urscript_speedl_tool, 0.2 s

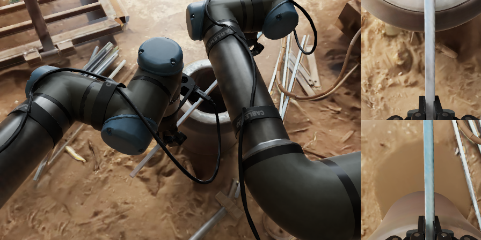R 175 688 610, 3 100 3, 79 0 -61, 12. L -45 678 326, -2 100 -2, 78 1 -62, 11. Camera 895, 0 87 50, 100 0 0

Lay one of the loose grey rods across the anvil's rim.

speedl(in_tool([0.004, 0.004, 0.003, 0.00, 0.00, 0.00]), a=5) # right
rq_move(151) # right
speedl(in_tool([-0.004, 0.002, 0.001, 0.00, 0.00, 0.00]), a=5) # left
rq_move(150) # left
